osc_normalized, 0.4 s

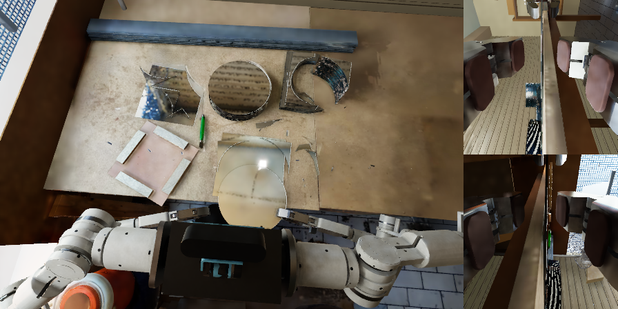R 165 -223 -5, 21 97 -7, 5 6 100, 51. L 146 98 5, 25 -97 1, 3 0 -100, 51. Camera 68 -9 1088, 31 2 -95, 8 -100 1

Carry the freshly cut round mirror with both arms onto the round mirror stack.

[0.016, 0.113, 0.032, 0.015, -0.012, 0.004, -0.01, -0.006, -0.011, -0.001, -0.006, -0.004, 0.001, 0.00]
